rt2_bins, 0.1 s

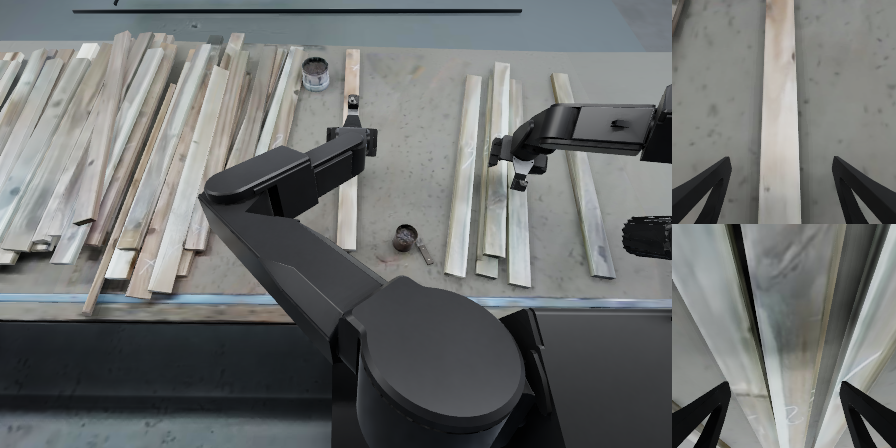R 515 -165 74, 21 -6 -98, 26 97 0, 83. L 577 246 94, 65 -3 -76, -4 -100 0, 79. Camera -3 277 752, 45 1 -89, 1 -100 -1

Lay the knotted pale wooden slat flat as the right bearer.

0 128 128 128 128 128 128 44 128 128 128 128 128 128 49
